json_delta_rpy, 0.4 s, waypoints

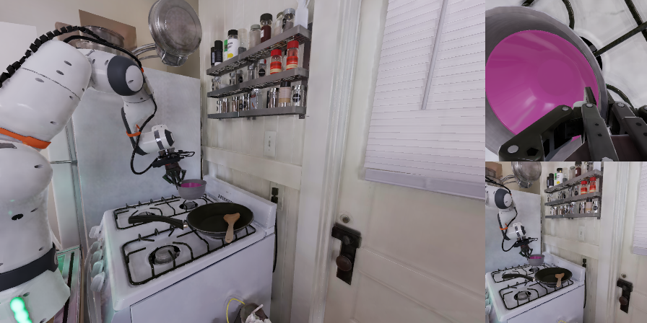R 500 401 114, 21 -18 -96, -79 55 -27, 12. Camera 151 -570 442, 63 76 -18, 77 -64 3

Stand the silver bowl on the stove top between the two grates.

{"arm": {"position": {"x": -10.2, "y": -4.5, "z": 30.0}, "rotation": {"roll": -0.8, "pitch": 1.3, "yaw": 0.0}, "grip": 0.00}}
